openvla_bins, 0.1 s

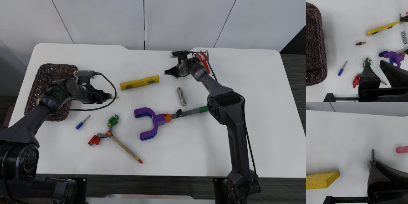R 127 -154 1044, -16 1 99, 98 -12 16, 11. L -223 -14 818, 22 11 97, 97 1 -22, 37. Camera 903, 3 -41 -91

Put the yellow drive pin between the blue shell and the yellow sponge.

128 128 128 128 128 128 0 125 131 123 135 125 147 94
